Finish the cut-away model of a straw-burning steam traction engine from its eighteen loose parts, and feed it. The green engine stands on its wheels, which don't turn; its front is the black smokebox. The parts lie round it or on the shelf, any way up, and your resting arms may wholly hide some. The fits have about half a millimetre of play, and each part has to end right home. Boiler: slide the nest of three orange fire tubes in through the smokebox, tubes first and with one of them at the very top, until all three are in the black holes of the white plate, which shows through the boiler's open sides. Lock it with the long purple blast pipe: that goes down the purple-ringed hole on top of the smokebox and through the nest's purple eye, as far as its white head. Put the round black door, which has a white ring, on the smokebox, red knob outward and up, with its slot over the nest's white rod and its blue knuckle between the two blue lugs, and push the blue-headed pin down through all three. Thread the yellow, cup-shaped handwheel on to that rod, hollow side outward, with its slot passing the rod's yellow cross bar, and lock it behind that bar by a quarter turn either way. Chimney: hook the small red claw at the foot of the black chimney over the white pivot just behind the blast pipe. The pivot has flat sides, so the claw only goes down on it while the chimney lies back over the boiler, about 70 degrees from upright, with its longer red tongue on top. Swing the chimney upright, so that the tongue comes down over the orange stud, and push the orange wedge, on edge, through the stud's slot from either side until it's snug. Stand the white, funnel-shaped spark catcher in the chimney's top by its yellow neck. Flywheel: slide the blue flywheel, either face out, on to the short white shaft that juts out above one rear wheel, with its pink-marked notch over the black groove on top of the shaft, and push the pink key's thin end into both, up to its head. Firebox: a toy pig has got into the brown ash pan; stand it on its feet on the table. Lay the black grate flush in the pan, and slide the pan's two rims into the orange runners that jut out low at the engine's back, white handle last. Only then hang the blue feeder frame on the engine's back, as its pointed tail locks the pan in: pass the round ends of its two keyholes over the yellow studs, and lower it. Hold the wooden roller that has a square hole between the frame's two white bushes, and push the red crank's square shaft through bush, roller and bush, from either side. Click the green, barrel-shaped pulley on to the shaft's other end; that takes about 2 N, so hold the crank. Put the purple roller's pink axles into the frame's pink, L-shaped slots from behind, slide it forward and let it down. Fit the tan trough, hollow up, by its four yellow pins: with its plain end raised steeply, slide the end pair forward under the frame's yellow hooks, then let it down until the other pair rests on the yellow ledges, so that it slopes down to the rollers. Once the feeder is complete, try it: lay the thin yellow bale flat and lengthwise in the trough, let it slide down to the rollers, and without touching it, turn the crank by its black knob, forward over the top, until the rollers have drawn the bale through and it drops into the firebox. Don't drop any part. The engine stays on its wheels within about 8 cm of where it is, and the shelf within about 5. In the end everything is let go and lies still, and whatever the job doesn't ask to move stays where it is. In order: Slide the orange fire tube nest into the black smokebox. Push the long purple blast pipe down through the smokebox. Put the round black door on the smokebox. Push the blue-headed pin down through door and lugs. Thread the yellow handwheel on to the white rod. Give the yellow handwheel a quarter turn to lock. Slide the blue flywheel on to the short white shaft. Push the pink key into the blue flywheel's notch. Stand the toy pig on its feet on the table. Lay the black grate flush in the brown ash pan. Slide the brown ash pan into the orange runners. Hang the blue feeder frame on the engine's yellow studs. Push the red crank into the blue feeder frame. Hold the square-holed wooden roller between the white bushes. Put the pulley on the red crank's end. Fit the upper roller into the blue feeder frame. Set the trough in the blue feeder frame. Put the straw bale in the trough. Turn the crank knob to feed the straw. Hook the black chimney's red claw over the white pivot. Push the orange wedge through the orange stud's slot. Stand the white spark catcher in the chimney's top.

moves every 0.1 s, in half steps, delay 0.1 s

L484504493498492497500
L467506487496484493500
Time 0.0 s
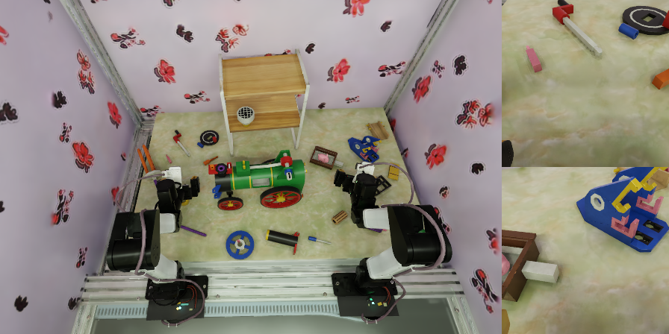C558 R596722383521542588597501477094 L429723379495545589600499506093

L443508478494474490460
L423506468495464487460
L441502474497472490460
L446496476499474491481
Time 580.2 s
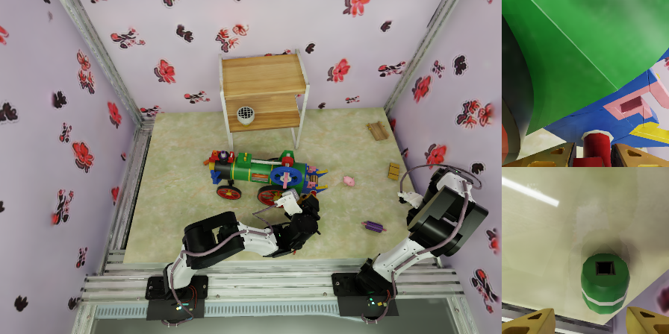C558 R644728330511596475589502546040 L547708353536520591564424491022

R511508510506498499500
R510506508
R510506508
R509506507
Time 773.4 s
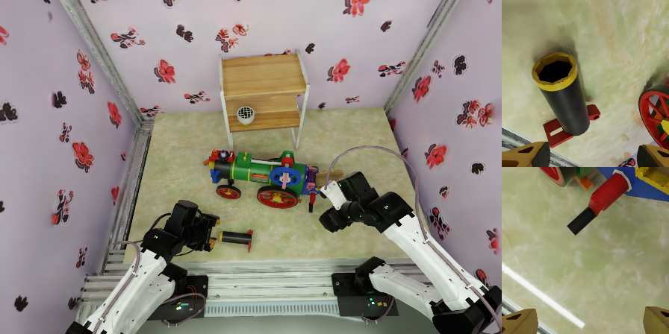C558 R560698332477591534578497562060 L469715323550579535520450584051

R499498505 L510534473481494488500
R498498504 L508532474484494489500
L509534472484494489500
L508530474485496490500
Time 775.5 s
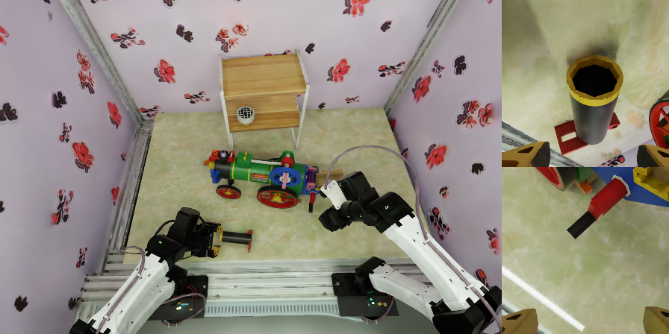C558 R560698333476591535578496562060 L471726320554579530511459590051

L501510513
L503494512509500499500
L501492509507500500500
L497496506
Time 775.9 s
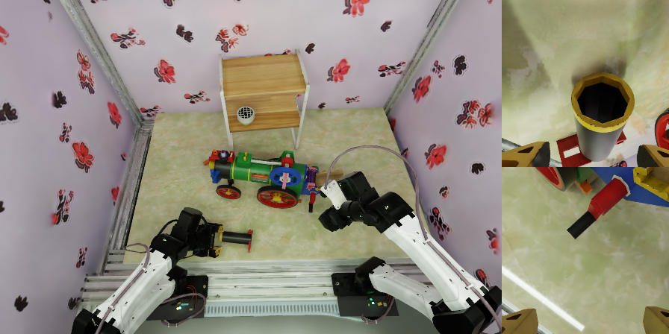C558 R560698333476591535578496562060 L472727321554579530511459590051

L496498505
L498498504
L504508507
L509520511
L514526512
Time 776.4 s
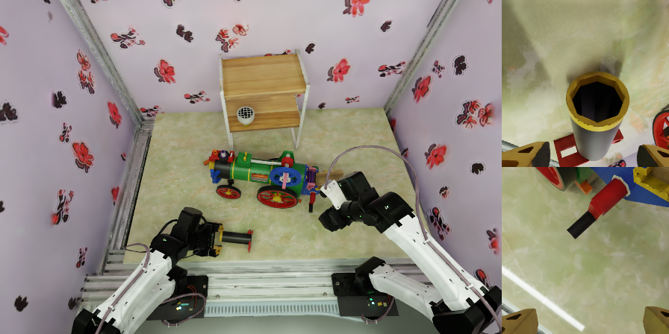C558 R560698333476591535578496562060 L472727322554578531511457590051

L513528511
L513520513
L509510516504494500500
L508510514
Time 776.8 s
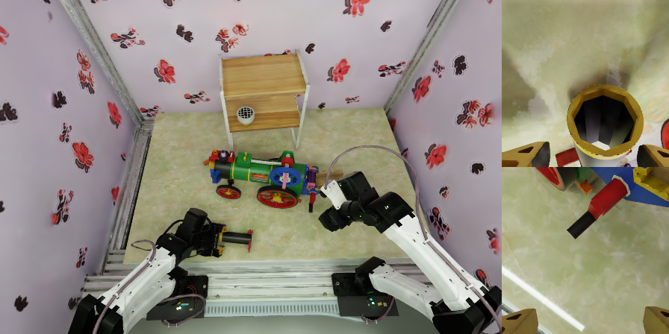C558 R560698333476591535578496562060 L474731322554579530513457590051

L507512512
L506516510
L508518509
L505514509
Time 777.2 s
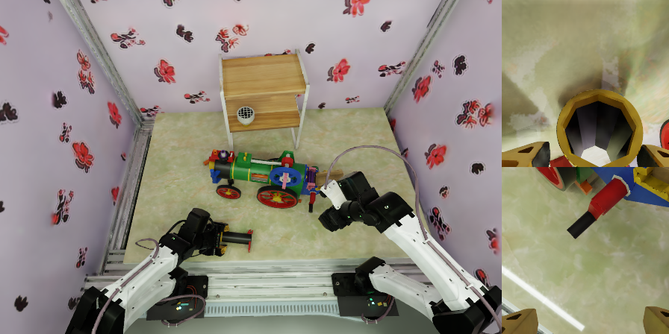C558 R560698333476591535578497562060 L476733323554579530513457589051

L502508508
L500502507
L499502503
L498504501
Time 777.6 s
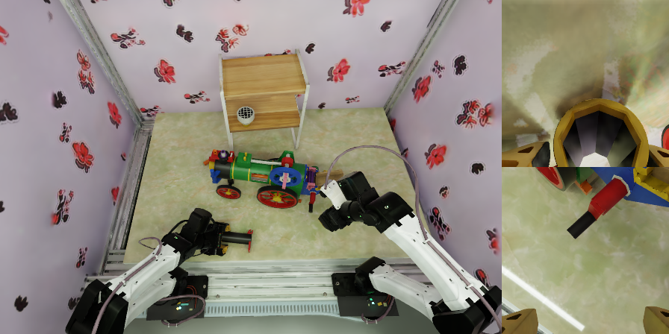C558 R560698333476591535578497562060 L476734324554578530513457589051

L498504501
L497504499
L497504499
L497504499
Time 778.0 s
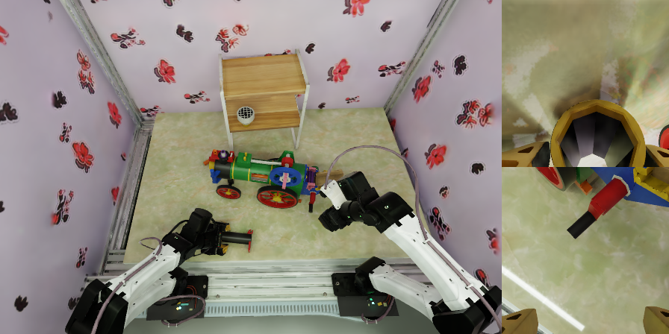C558 R560698333476591535578497562060 L476734324553579531511457590051

hold
L499502498498502501460
L500500500500502500460
L499500498500502500464
